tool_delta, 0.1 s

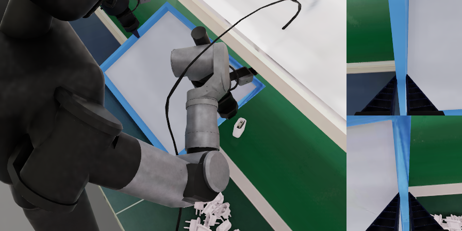R 155 797 701, 38 89 27, 48 7 -88, 18. L -130 806 1094, 37 89 27, 48 7 -87, 18. Camera 955, 0 75 66, 100 0 0

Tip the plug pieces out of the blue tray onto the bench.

R487502506499492500482 L490500507499493500482
